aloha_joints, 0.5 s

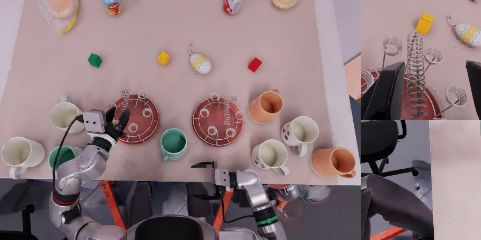R joints 8 -43 7 -20 28 3 75, 145 -69 56, -1 97 -25, 99 -2 -11, 84. L joints -26 51 11 -32 -108 49 47, 342 144 193, 89 -30 -34, -18 -92 35, 42. Camera 137 -5 853, 26 -3 -97, -2 -100 2
[-0.462, 0.896, 0.189, -0.559, -1.878, 0.851, 0.827, 0.50, 0.144, -0.759, 0.115, -0.344, 0.487, 0.055, 1.315, 1.00]

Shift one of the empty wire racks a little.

[-0.415, 0.886, 0.237, -0.541, -1.935, 0.826, 0.828, 0.51, 0.144, -0.759, 0.115, -0.344, 0.487, 0.055, 1.315, 1.00]
